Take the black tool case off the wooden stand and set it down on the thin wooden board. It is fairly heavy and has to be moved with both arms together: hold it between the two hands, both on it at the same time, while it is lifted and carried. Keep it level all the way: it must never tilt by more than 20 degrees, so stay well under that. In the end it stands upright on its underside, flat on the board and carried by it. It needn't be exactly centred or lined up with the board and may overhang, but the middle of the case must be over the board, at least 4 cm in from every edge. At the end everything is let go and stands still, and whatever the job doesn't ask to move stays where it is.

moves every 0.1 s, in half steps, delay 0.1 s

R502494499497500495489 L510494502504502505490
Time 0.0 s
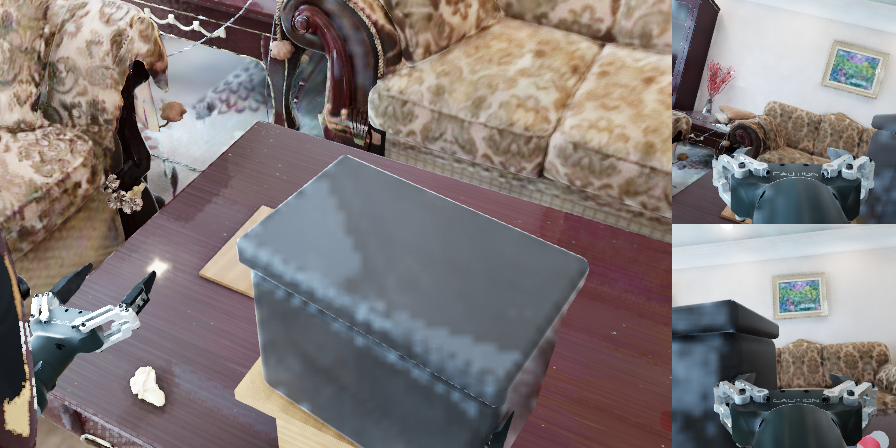C541 R556644346541485590591506459102e487662196 L438644400538496592589474462101e378661247

R505490497496498491489 L521488503509504509490
R509484496495498485482e559480474 L533484504513506514483e440512551
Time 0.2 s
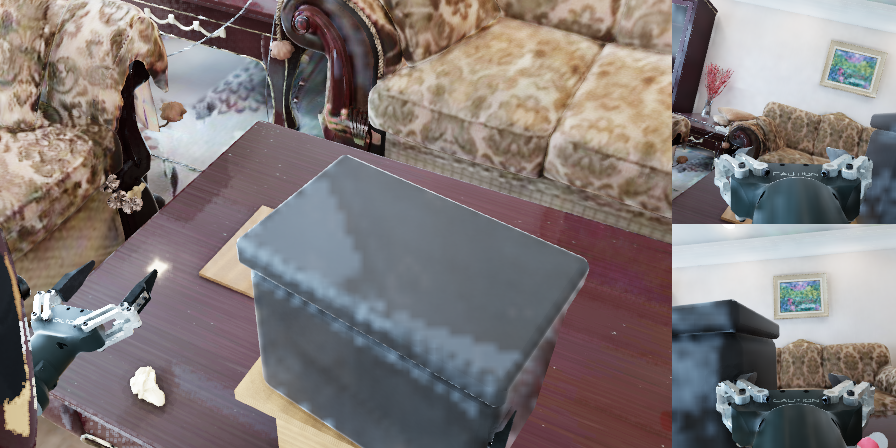C541 R556643345541484590591503459096e489662196 L439643401539495592589477461096e377661248

R511482495493498481488e566474471 L538484506515506517488e422512565
R505480497489496476482 L547482506519510522482
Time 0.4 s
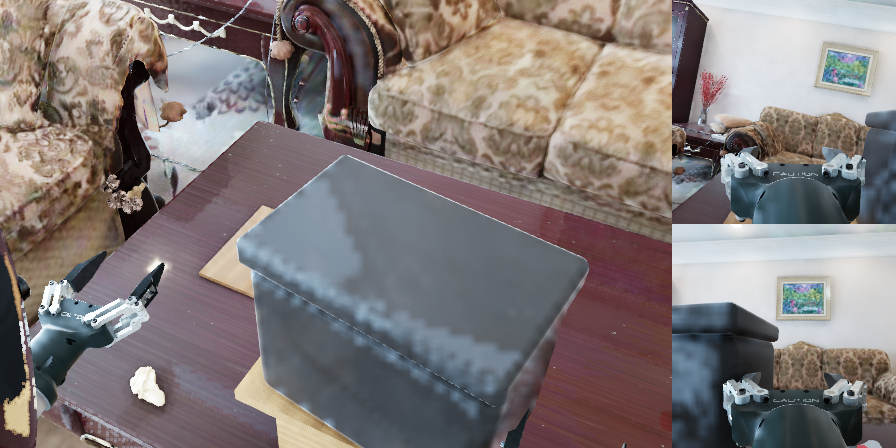C541 R558641345539484591592497460085e494660193 L443641401541493591590484459086e371663253

R509476496487496473488 L550478507522510523488
R507478497489496472482 L547480506523510525482e446514578
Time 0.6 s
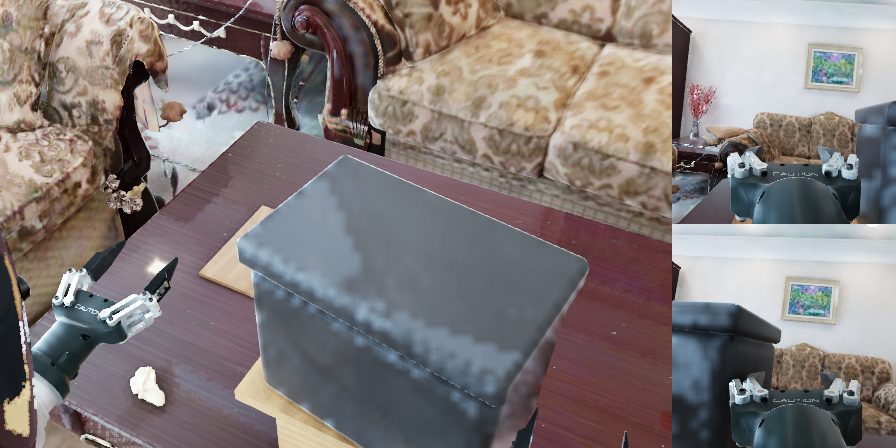C541 R558639345536484592591487462075e499658192 L448639402545489589589495455076e366665260

R507480497489496472488 L545482505524510526488e441508581
R505482497489496472482 L543484506526510527482
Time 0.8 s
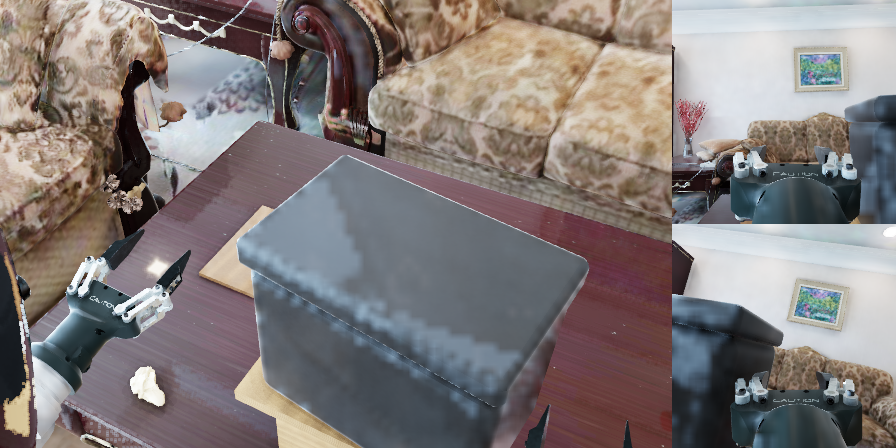C541 R559637345533484593590476464065e503656190 L452636403549486586587507452066e361666267

R504482500488496470488 L537484507523508525488
R503484501486496471492 L534488506523510525492
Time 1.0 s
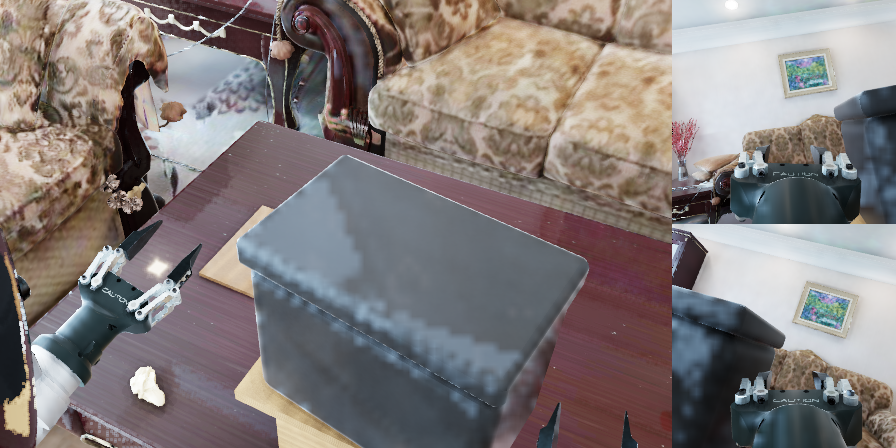C541 R559635344530485594587465466055e506655189 L456634403553483583584520450056e358667274

R501484502487496473500 L533486504524510526500
R499484503489496472500 L530490508524508526500
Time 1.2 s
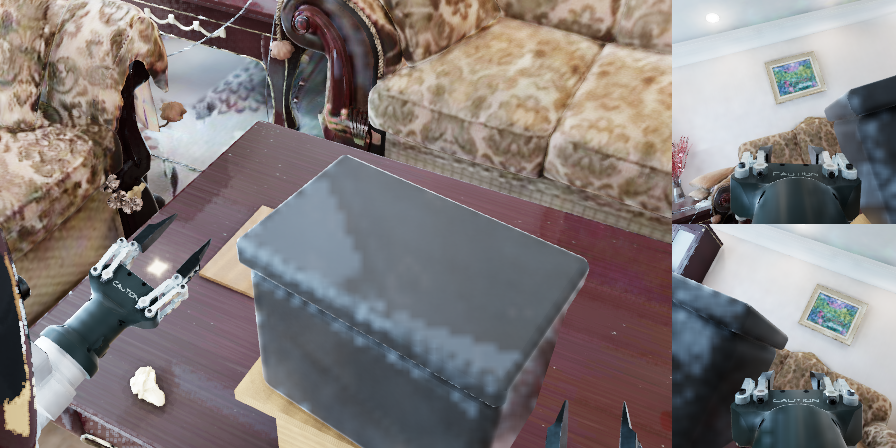C541 R560633345527486595584455469051e510653188 L460633403558481579580532449051e356668280

R499486503489496472500 L529486506524510526500
R499488503487496473500 L529490504524510526500
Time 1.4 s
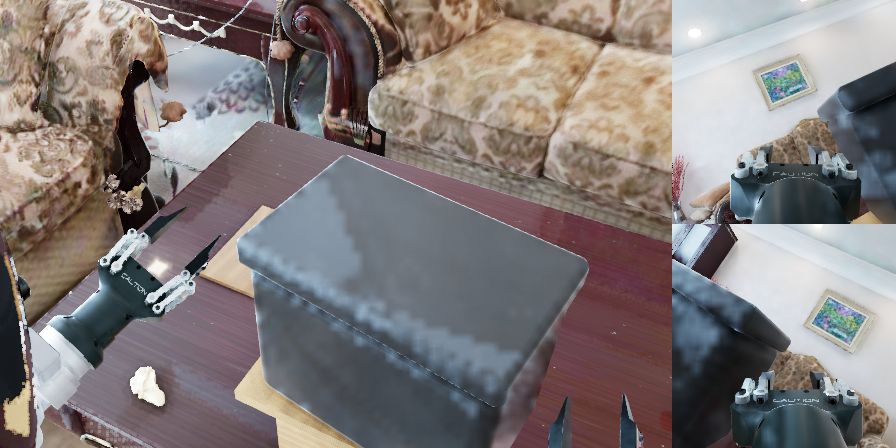C541 R560632345524487596579445473050e513651188 L464631404562480576575544450051e353668286

R499488503486496471500 L523488507525508526500
R497488504488496470500 L523490507524508526500
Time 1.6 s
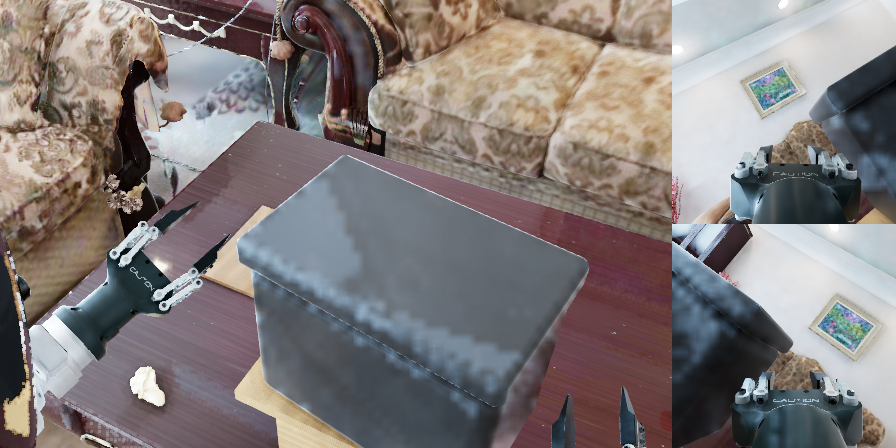C541 R559631345522489597573436477050e516649187 L467630404567480571568556452051e350667292

R497490504489496472500 L520490506524508526500
R495490504489496472500 L519490507525510526500
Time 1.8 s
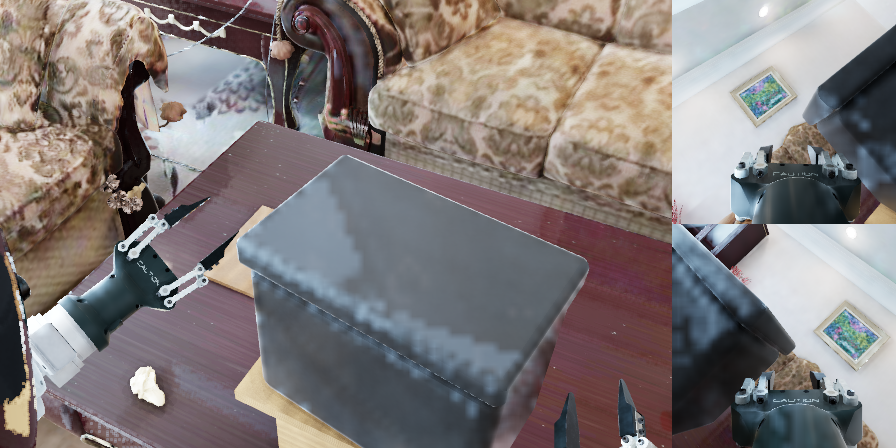C541 R559630346519491598566427481050e519647186 L469629404571480567561566455051e348665297

R495490504489496472500 L519492507524510526500
R495490504489496472500 L517492508524508526500
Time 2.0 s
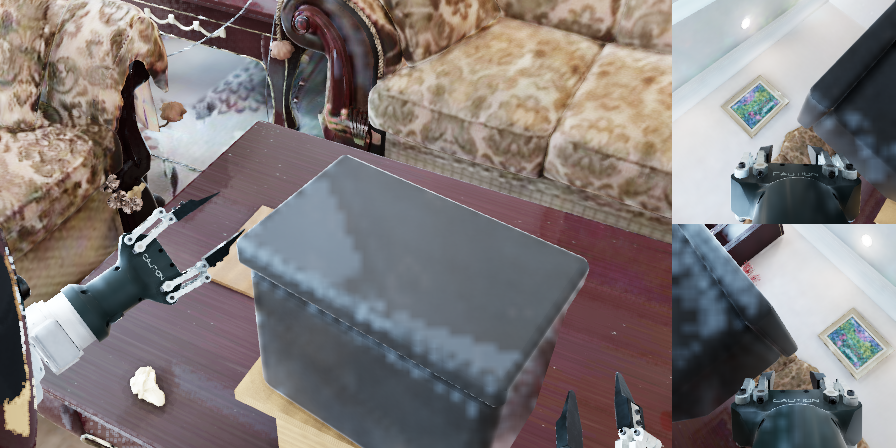C541 R559629346517493598558420485050e522645186 L472628404576481563552575460051e345663303

R495492504487496473500 L518490505525508526500
R494492505487496473500 L516492506525508526500
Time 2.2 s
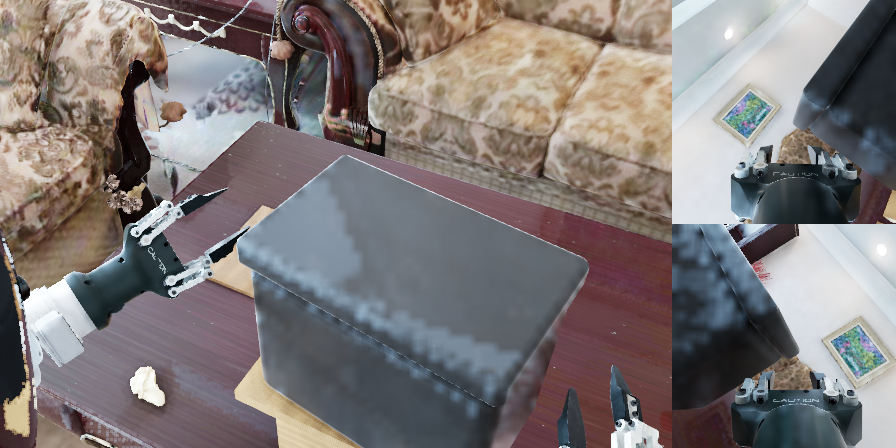C541 R558628347515496599550414489050e525643186 L474627405579483559543583465051e343661308

R494490505489496472500 L516492506524508526500
R494492505489496472500 L514492507524508528500
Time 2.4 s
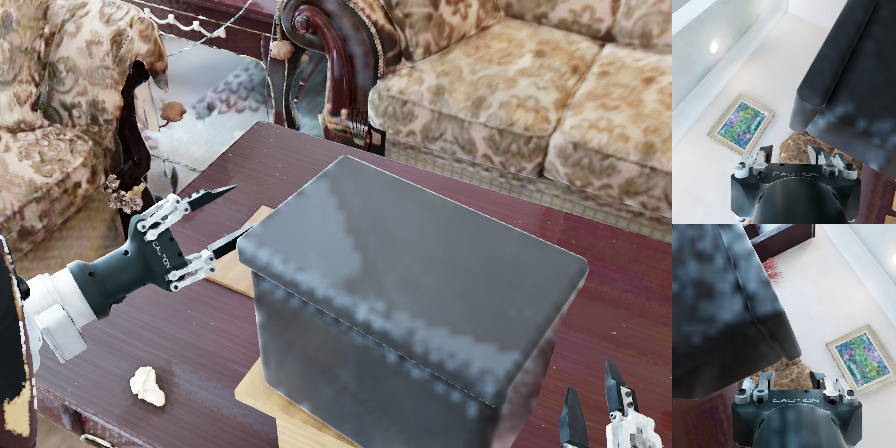C541 R558627347513499599541409494050e528641186 L476626405583486555534590472051e341658314

R495494504490498474500 L512492506525508526500
R496496502494498483500 L506496504516506515500
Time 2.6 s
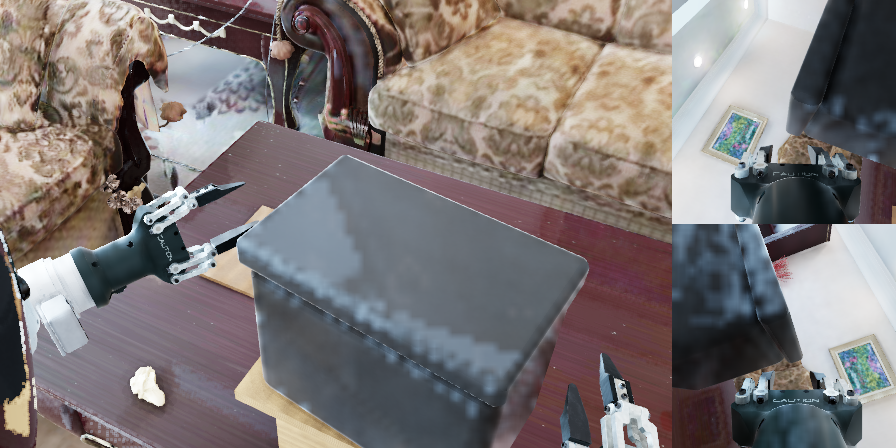C541 R557626348512502599531405498050e530640186 L477625405586490551524595479051e339654319

R495496503492498484500 L506498504513504514500
R495496503490496478500 L509496505519506522500
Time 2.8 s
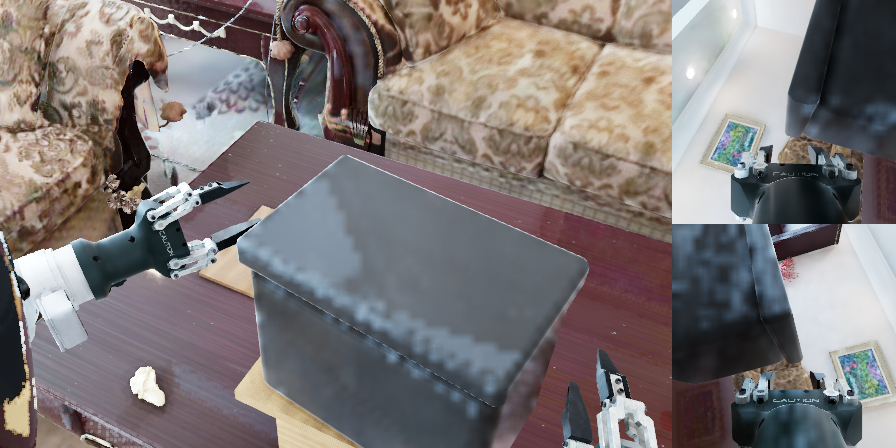C541 R557626348512503599525403500050e532638186 L478625405587491548518597484051e337651322

R495494503495496485500 L508496503514506516500
R497496504496498486500 L504496505512504512500
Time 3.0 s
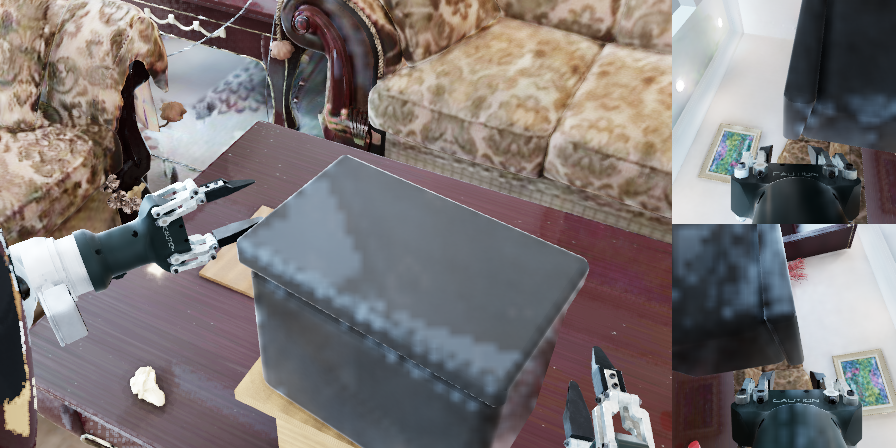C541 R556625348511505599518402503050e534637186 L479624405589495546511599490051e336649325

R497498504492498484500 L506498504514504516500
R496496502493498486500 L506498504511504515500
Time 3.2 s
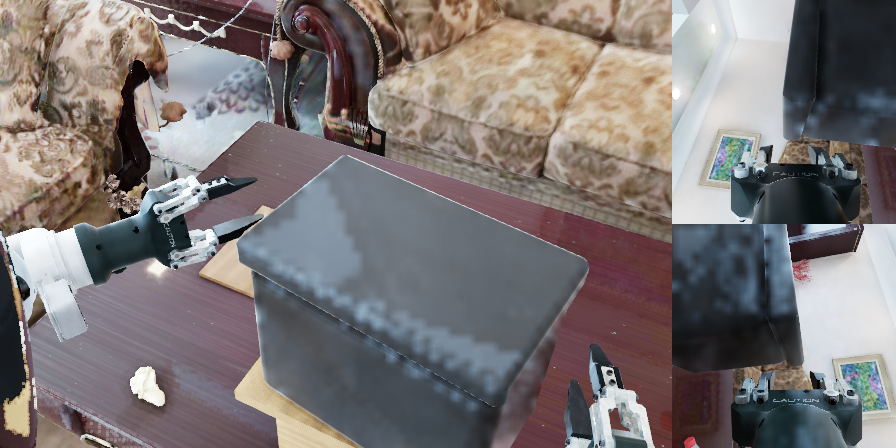C541 R556625349510507599513401506050e535636187 L480624405590497544506600494051e336647327

R496496502495498489500 L505500502509504509500
R498498501497500495500 L501502502504502505500
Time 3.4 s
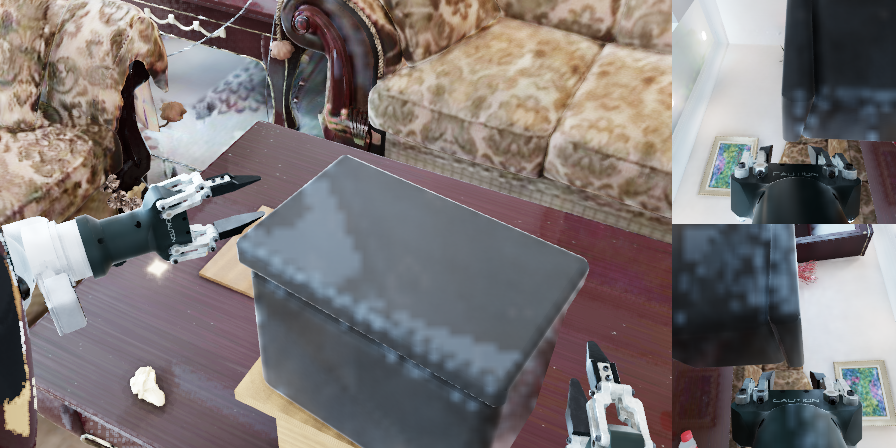C541 R556625349510509599509401508050e536635187 L480624406590499543502600498051e335645330

hold
hold
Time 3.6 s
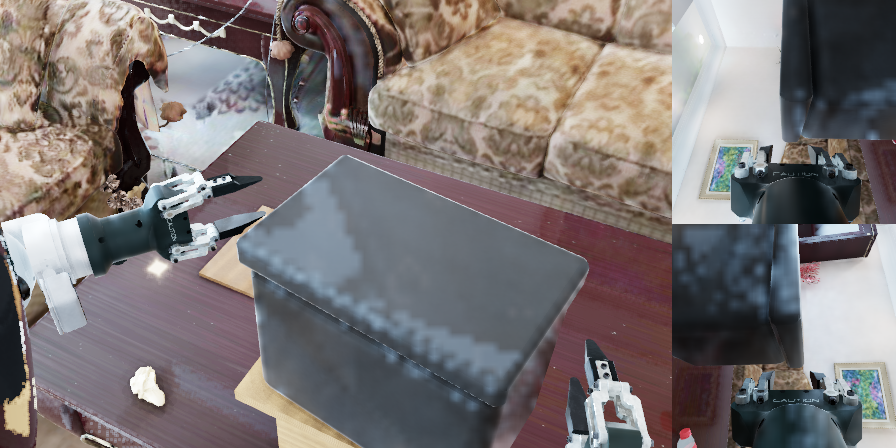C541 R556624349510509599507401508050e537635187 L481624406591500542501600499051e335644330

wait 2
R494496529 L525500506
R488492559 L551498509
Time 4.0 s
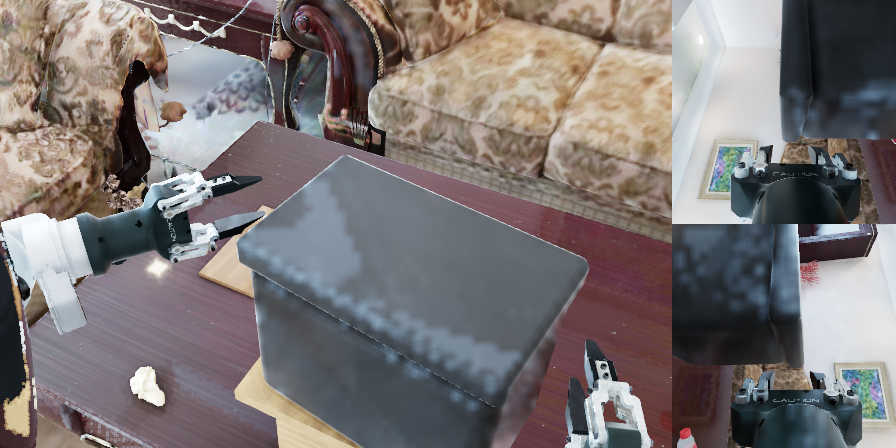C541 R556624350510509599507401509050e539634188 L481624406591500543501600499051e336645332

R486492551 L546500505
R487498544500496500500 L542502500
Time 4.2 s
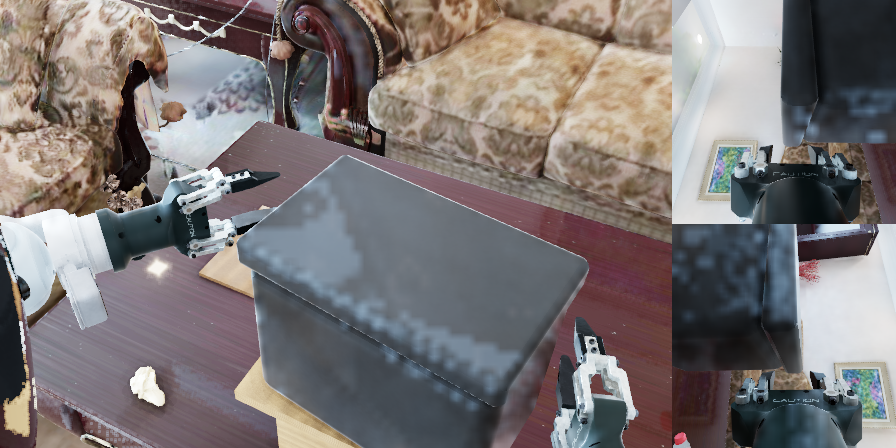C541 R554624356511509599507401508050e547631193 L487623407591500543500600499051e340647336

R485498547 L547500498
R485496538 L541496494500498500500
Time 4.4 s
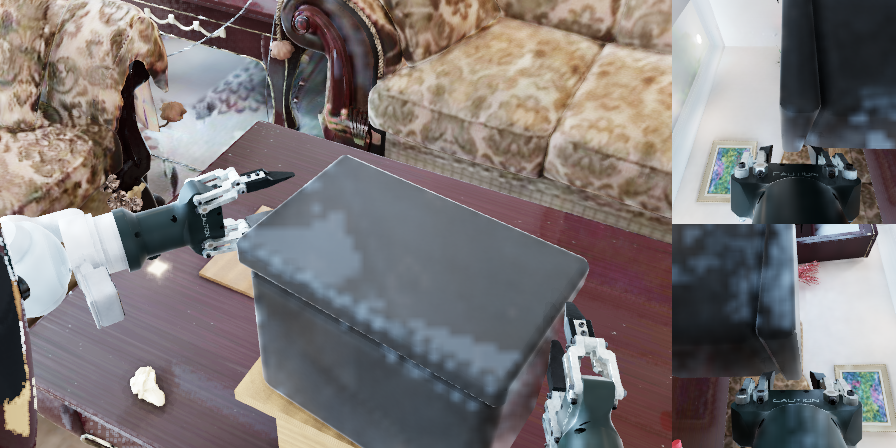C541 R553623360510509599507401508050e554628197 L491623407590500543500600499051e343650339

R485492525 L527494492
R490490511502498499460 L515492491502502499460
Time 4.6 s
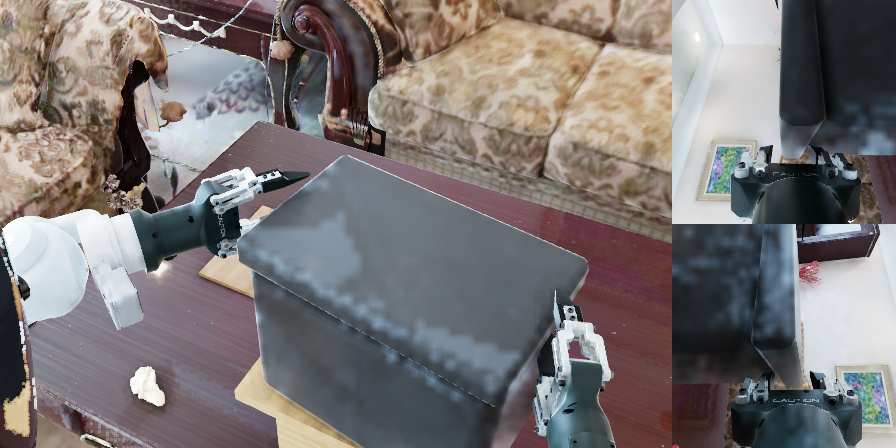C541 R552624364510510599507401509050e559625200 L494623407590500544500600499051e347652342

R491490504502498499460 L507494492502502499460
R490482502504498498460 L506486488501502497461
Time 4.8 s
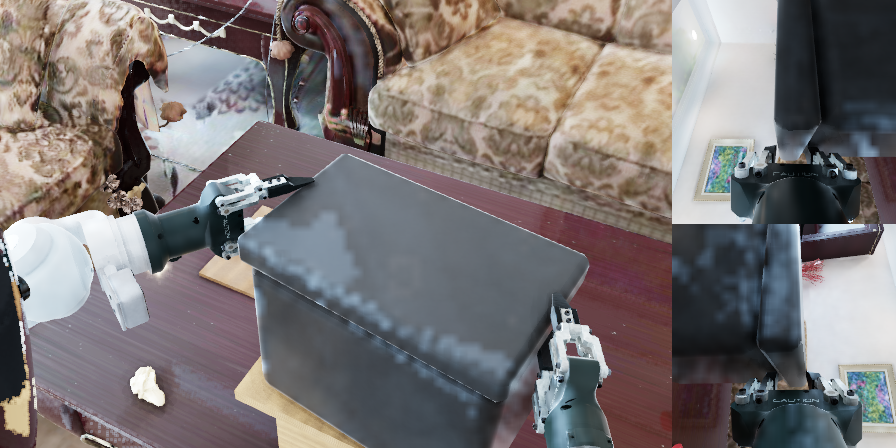C541 R553625364510511599508401511040e561624202 L495625407590502544499600499039e348653342

R488482503505496497461 L506484488503502496464
R488482503505496497461 L506484488503502496464
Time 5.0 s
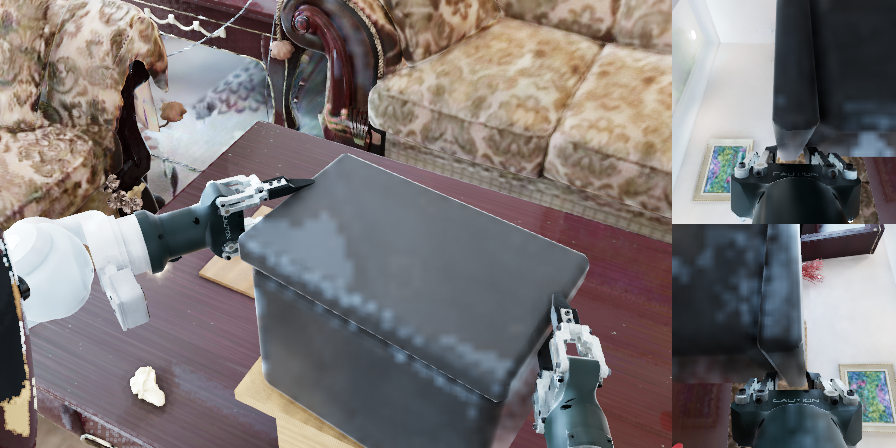C541 R553625365510511599508401511039e561624202 L495625408590502544499600499037e348653342

R487482502 L506484488503502496464
R491474500 L502476490
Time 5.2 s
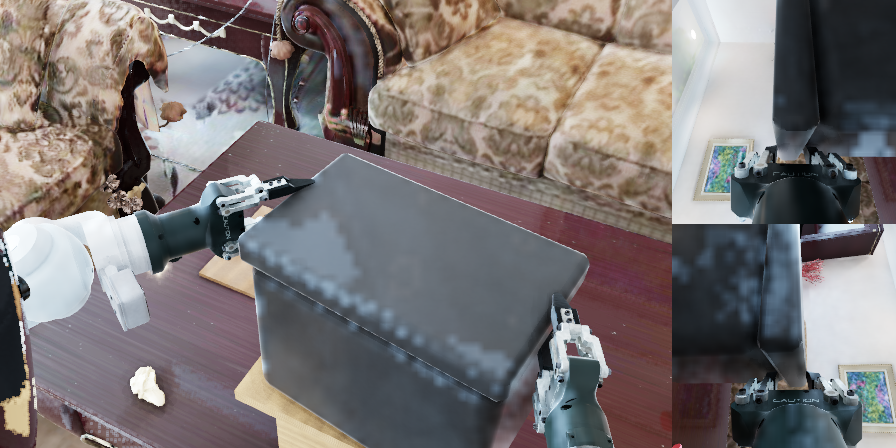C541 R553625365510511599508401510039e561624202 L495625408590502544499600499037e348653342

R493468499 L500470491
R493454499 L500454491
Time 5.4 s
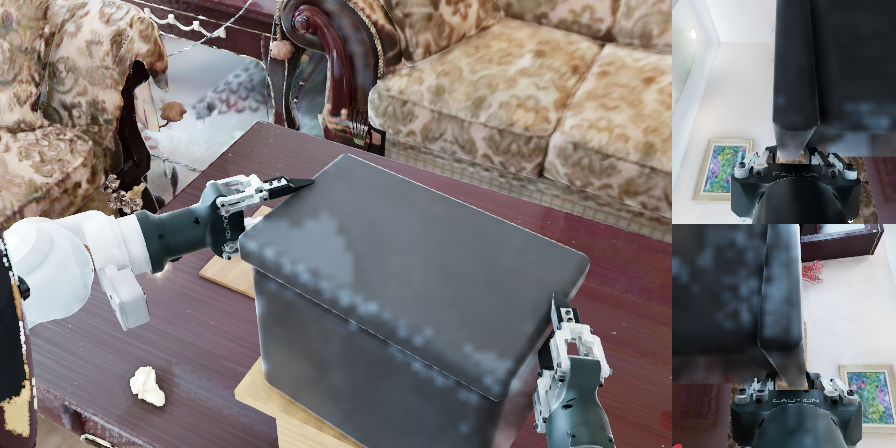C541 R553624364510512599508401511039e561624202 L495625408590502544499600498037e348653343

R494442501 L501440493
R494430501505500497490 L501428493505502496490
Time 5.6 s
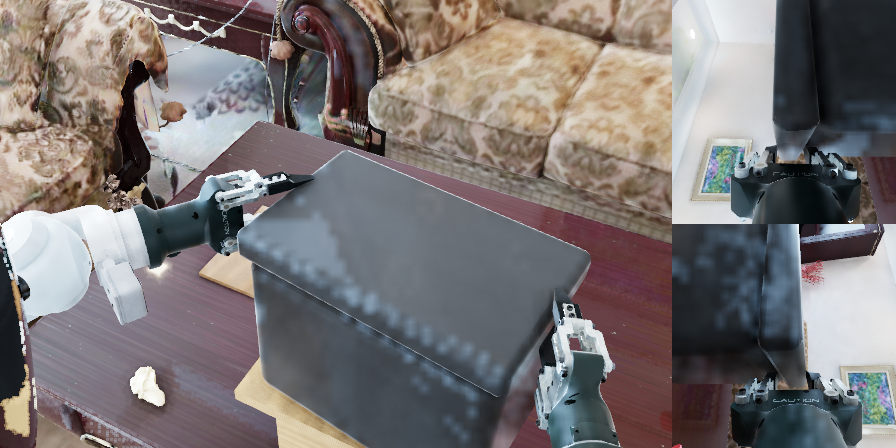C541 R552622364509512599508401511039e561624202 L495622407590503544498600497037e348652344

R494428501505500497490 L501428493505502496490
R496448500505498497490 L500446491505502496490
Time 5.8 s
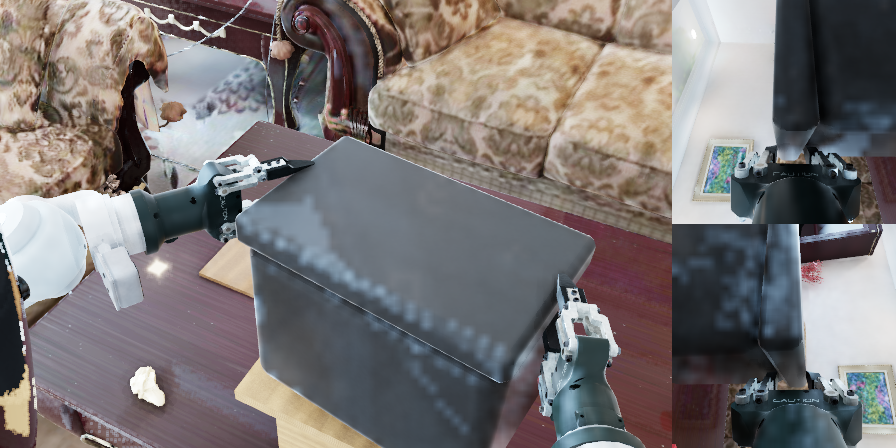C541 R552617364510512599508401511039e561624203 L495617408590503544498600497037e349652346

R496468502505498497490 L500468491505502496490
R496484502 L502482490
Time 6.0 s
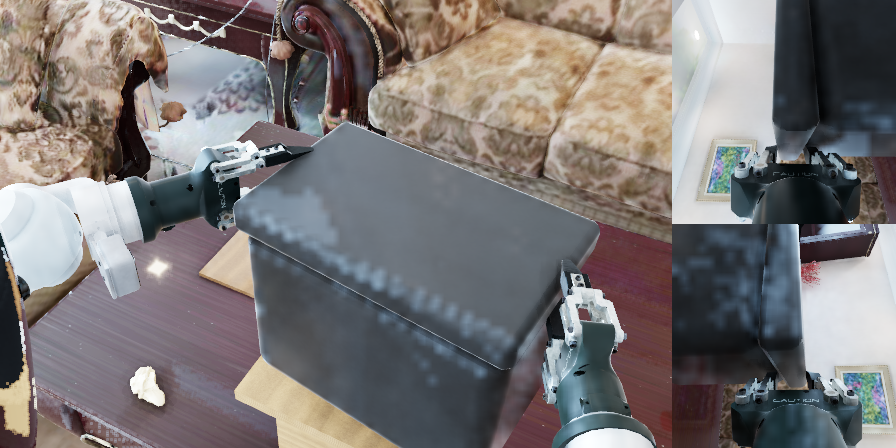C541 R552613364510511599508401510039e562624203 L495614408590502544499600498037e350651347

R496484502 L503482492
R496486502 L503484492
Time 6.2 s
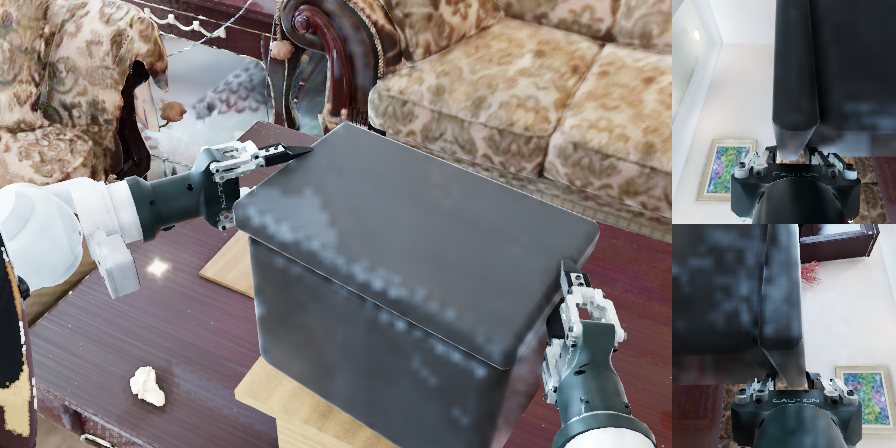C541 R552613364509511599508401510039e562624204 L495614408590502544499600498037e350651347

R496486502 L502484490
R496486502 L502484490
R496486502 L502484490
R496486502 L502484490
R496486502 L502484490
R496486500 L502484490
R497486499 L502484490
R496486502 L502484490
R496486502 L503484492
R498486501 L503484492
R497488499 L502486490
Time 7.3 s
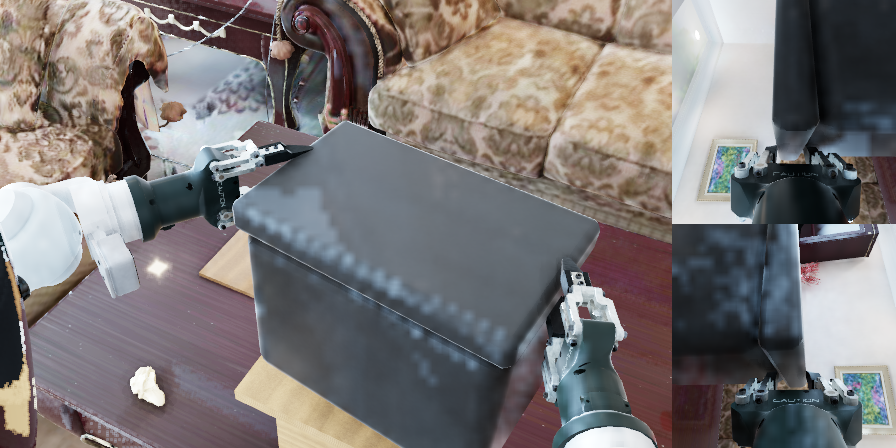C541 R552613364509511599508401510039e562624204 L495613408590502544499600498037e350651347

R497490499 L502486490
R498490501 L503486492
R496490502 L503488492
R498490501 L503488492
R497490499 L503486492
R497490499 L502488490
R492490517 L495488504
R489488532503498496490 L491486518501500497490
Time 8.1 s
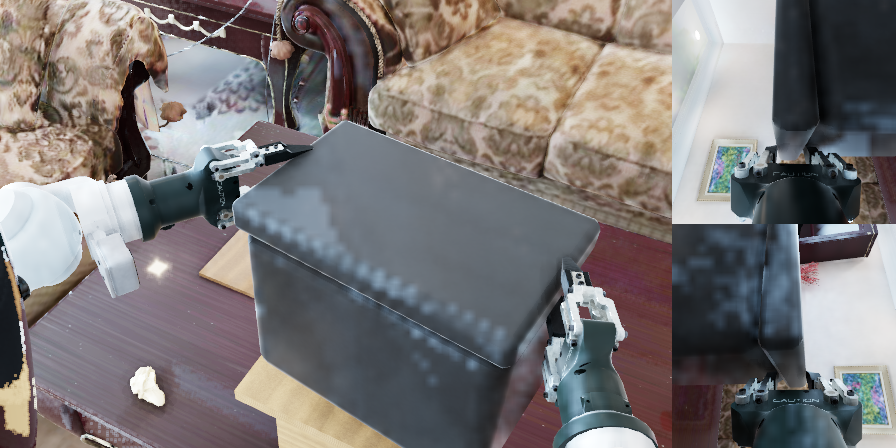C541 R552613365510511599508401510039e563623204 L495613408590502544499600498037e350651347

R483488548503494496490 L485486534501498497490
R479492559502494499490 L481486544502498499490
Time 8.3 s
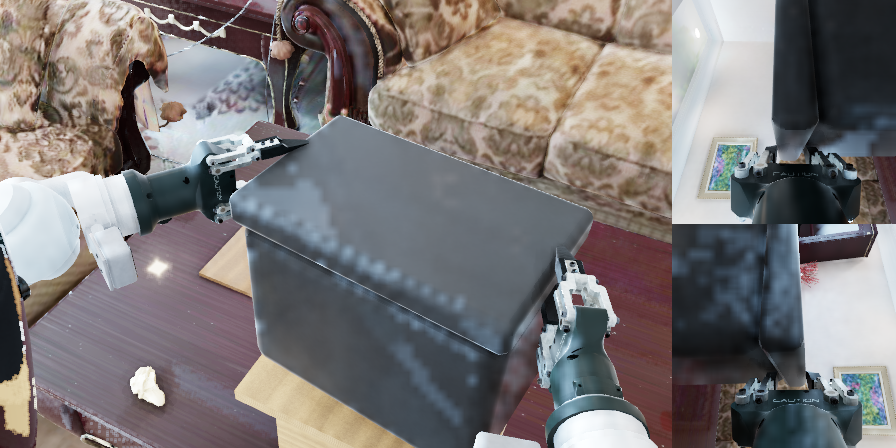C541 R551612369509510599508401509039e568614208 L493613411589502545499600498037e349651347

R477492564501494497490 L477486550504498498490
R476492567499492494490 L477486550503496496490
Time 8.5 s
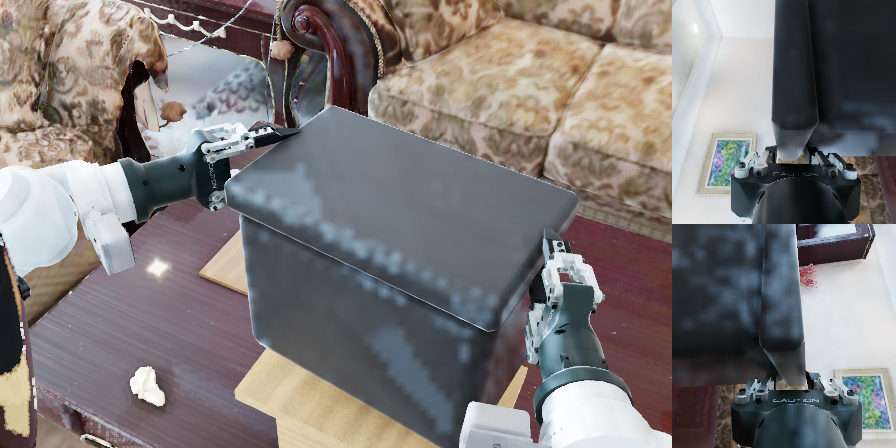C541 R549612375508510599509401509039e574597216 L491613417589502546499600498037e349650348

R481494558499494494490 L482488542
R479494559501492497490 L481486544504498498490
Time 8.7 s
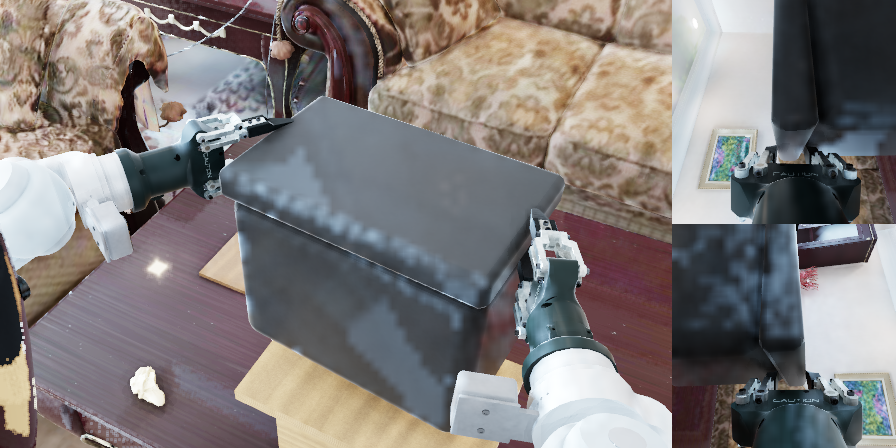C541 R548612382506511599508401510039e576578227 L488614422588502548499600498037e349649348

R476490567504492498490 L477480550504496498490
R475486574503492496490 L474478557503496496490
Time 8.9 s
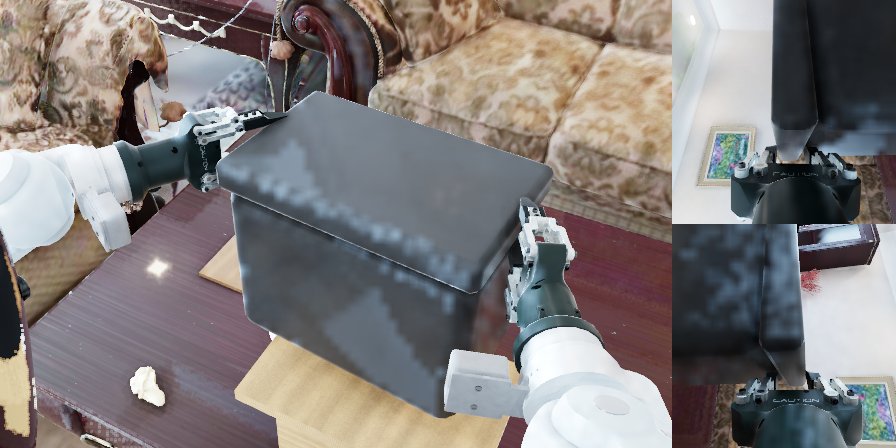C541 R546613387505511599508401511039e577570236 L486614427587503549498600498037e349649349

R482488546503494496490 L484478532
R482488546504494498490 L484478532503498496490
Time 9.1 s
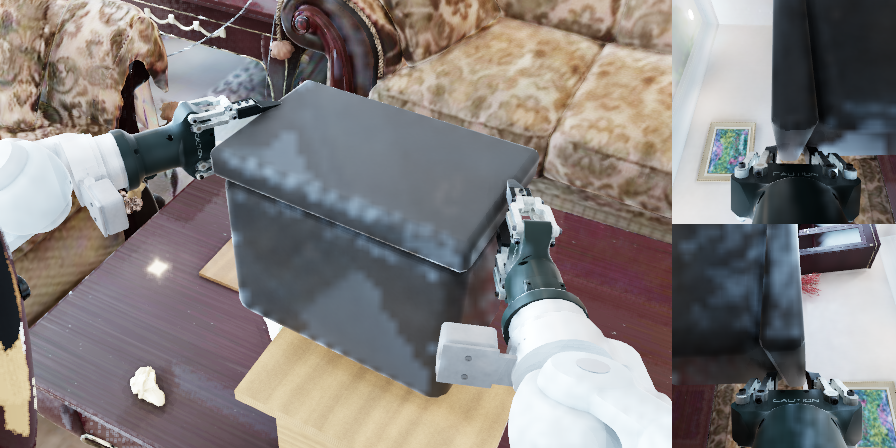C541 R544613393503511599507401511039e577566244 L484614432586503550498600498037e349648350

R479488563504492498490 L479478545503496496490
R476484575504492498490 L474478557504494494490
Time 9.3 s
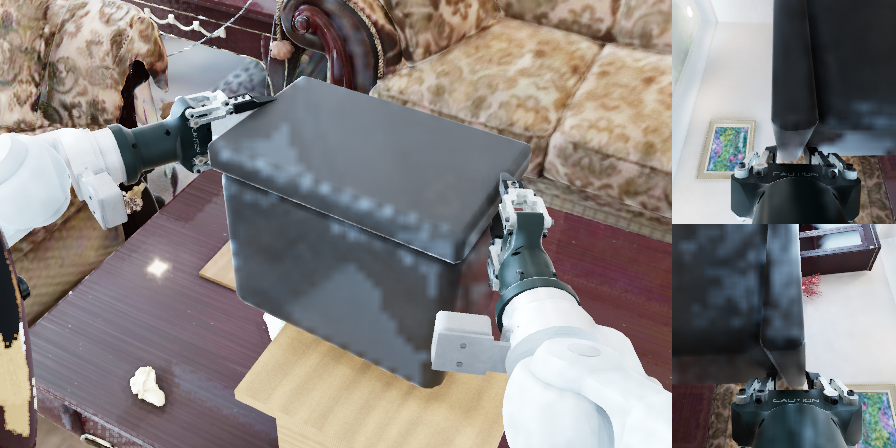C541 R543613398501511599507401511039e577564250 L482614436586503551498600498037e349648350

R485486547504494498490 L484478532504498494490
R485486547504494500490 L484478532503498496490
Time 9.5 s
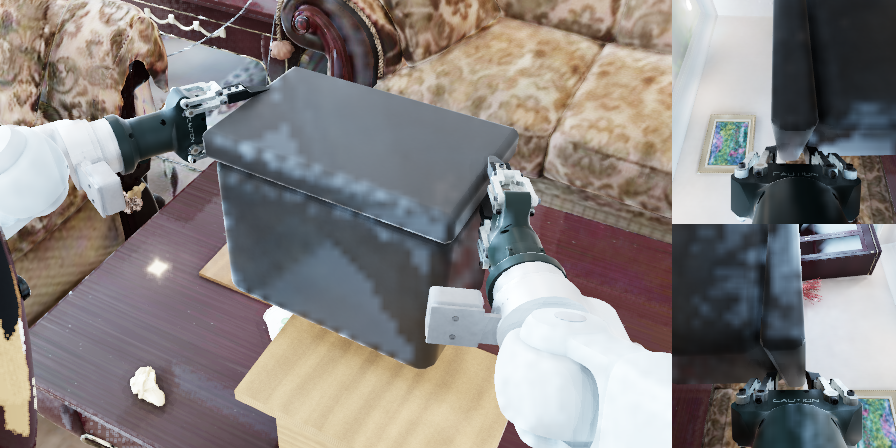C541 R541613404499511599506401511039e576562257 L480614441585503553498600498037e350648351

R482486564504494500490 L479478545503496496490
R477486577504492498490 L475478556503494496490
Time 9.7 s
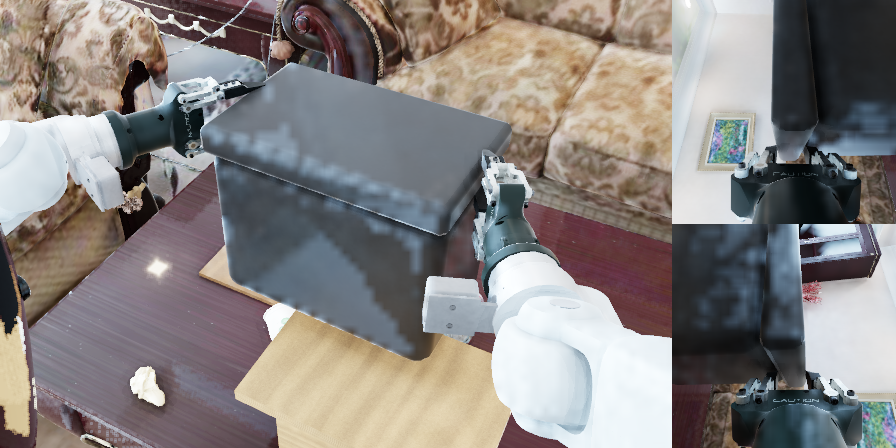C541 R540613409498511599506401511039e576562262 L478614445584503554498600498037e350647352

R485486549504494498490 L486480531503496496490
R485486547504494498490 L486482531504498494490
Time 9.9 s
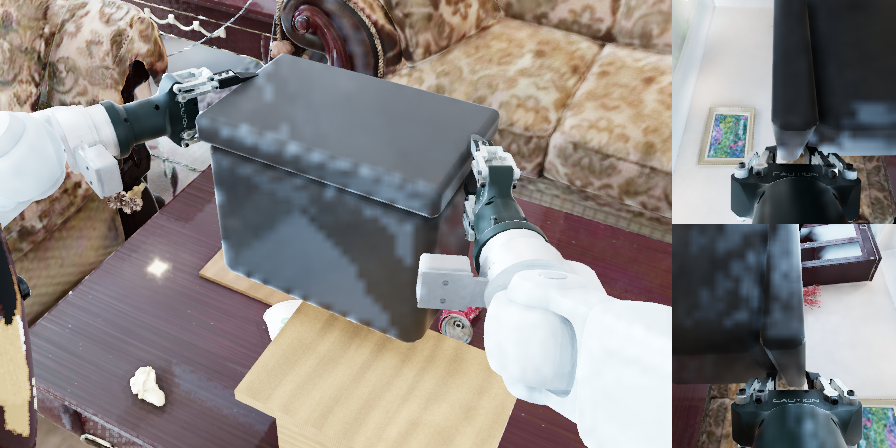C541 R538613415496511599506401511039e575561269 L476614450583503556498600498037e351647353

R482490564502494499490 L479484545504496494490
R477488577504492498490 L474484557505494496490
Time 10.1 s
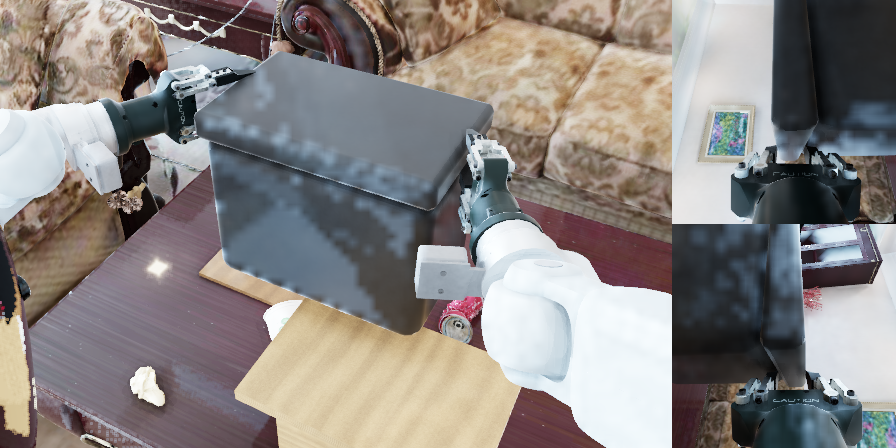C541 R537614420494511599505401511039e574561273 L474615454582503557498600498037e351647353

R485486549504496500490 L486478531505496496490
R486492546503496501490 L486484531
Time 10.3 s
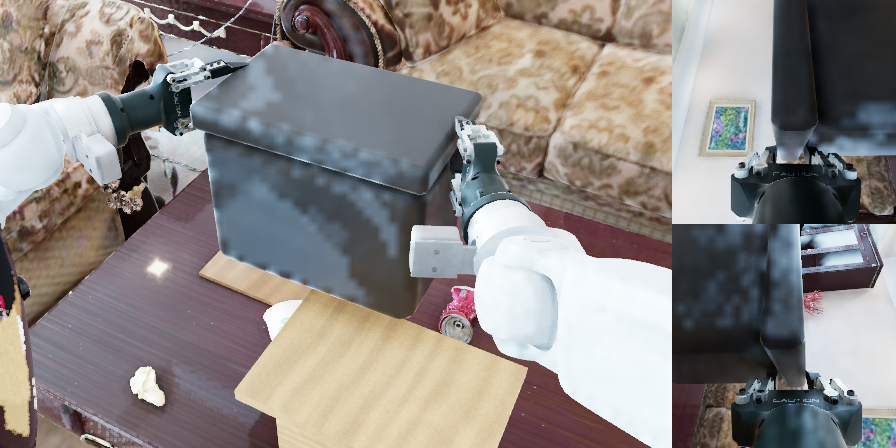C541 R535614426492511599505401511039e572561279 L472616459581502559498600498037e352647354

R483496563503494501490 L483490543503496496490
R479494576504494500490 L475490556503494496490
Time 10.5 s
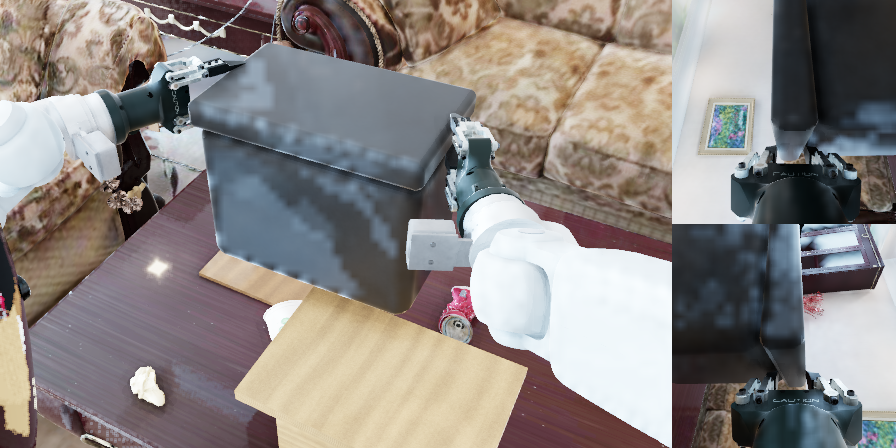C541 R534616430491511599505401512039e571562283 L470617463580503559498600498037e353647355

R485488549504496500490 L487482533505498496490
R485492547504496498490 L487488533502498495490
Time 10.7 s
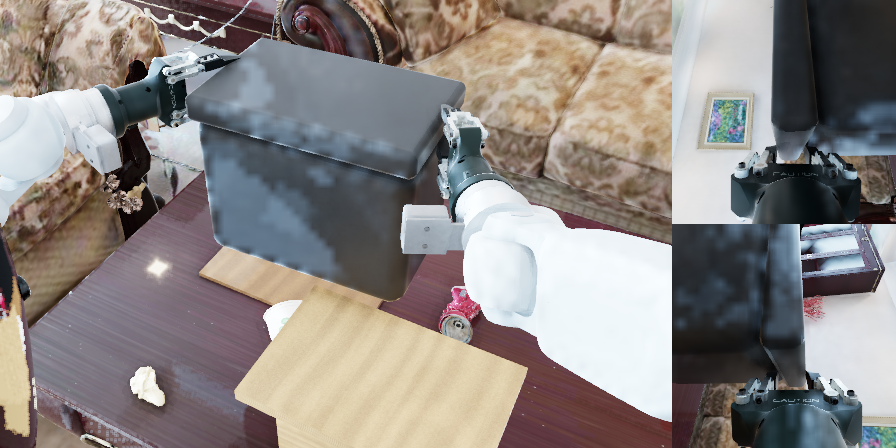C541 R532617436489511599505401512039e569563289 L468618468579503561498600498037e354647356

R482500561504496498490 L483496543502496495490
R478504575504494500490 L477500555505496496490
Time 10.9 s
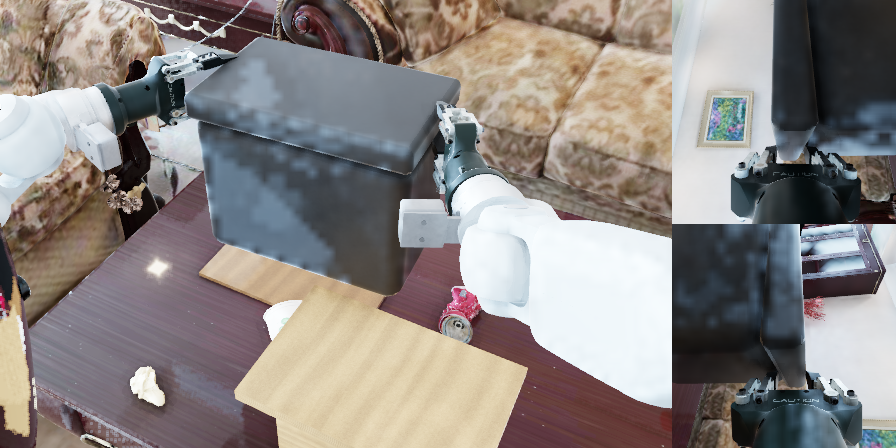C541 R531618441488511599504401512039e568564293 L466619471579503562498600498037e355647357

R485496547 L487490533505498496490
R486500544 L489496532
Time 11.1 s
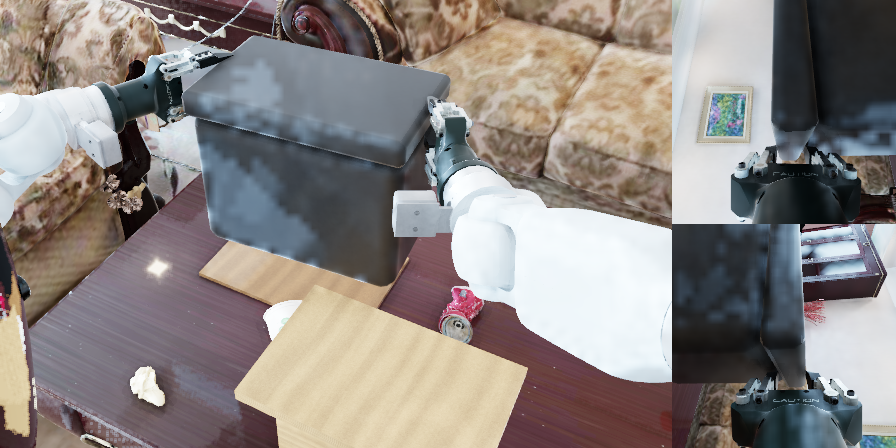C541 R529621447487511599504401512039e566566299 L464622476578503563498600498037e357648358

R483508559504496500490 L485504543502498495490
R477516568 L479512554502496495490
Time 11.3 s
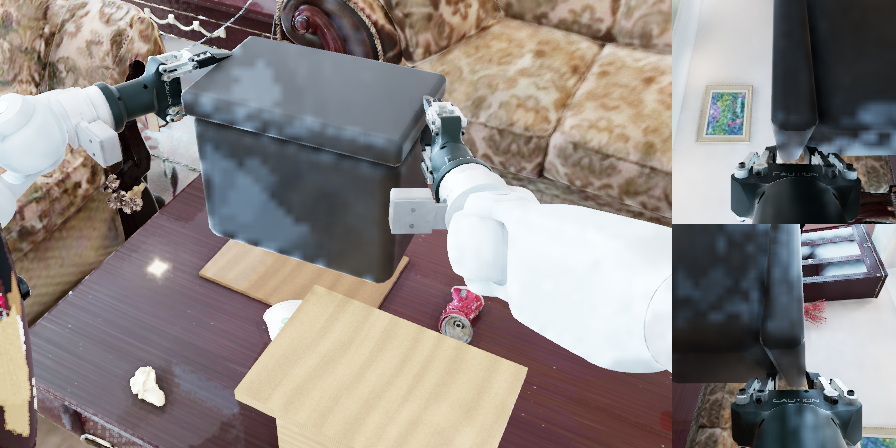C541 R528623451486511598504401512039e564569303 L463624480577503563498600498037e358648359

R487500544 L489496532
R487504539 L489500529
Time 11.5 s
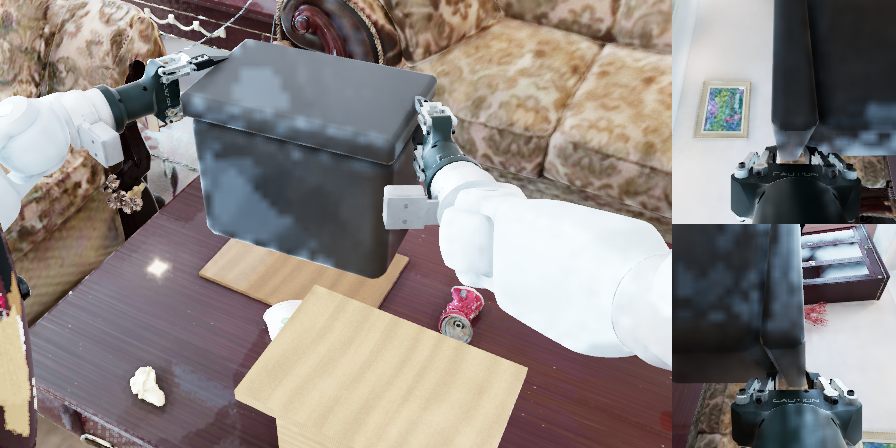C541 R527626456485511598504401512039e562572308 L461627485576503564498600498037e360648360

R485516552 L487512539505500496490
R482530560503498501490 L483526548
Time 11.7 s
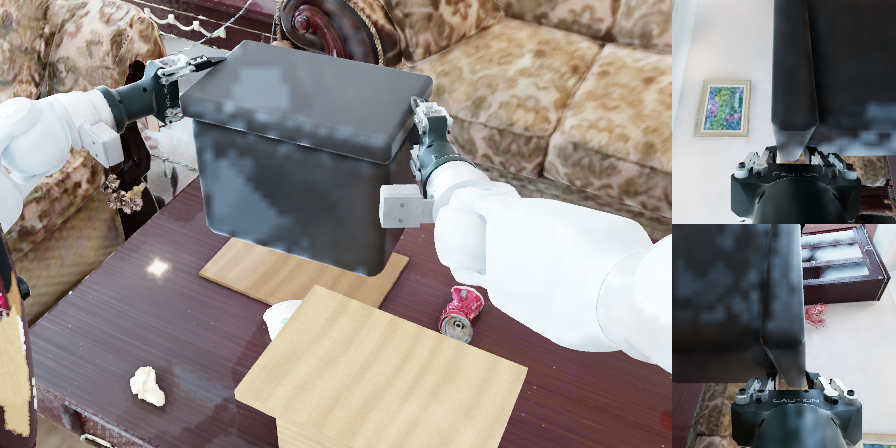C541 R525629460485511598504401511039e560574311 L459630488576503564498600498037e361649361

R488512536 L491508528
R490514531 L495510522
